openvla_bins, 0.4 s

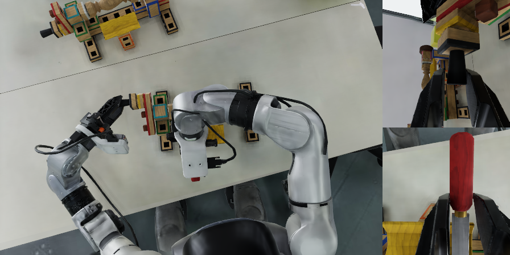R 4 64 722, 3 55 84, -99 10 -4, 20. L -160 -55 730, 56 -73 39, 5 50 87, 18. Camera 834, 0 -17 -99

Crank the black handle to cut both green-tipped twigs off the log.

128 128 128 128 128 128 0 129 134 117 128 128 128 0
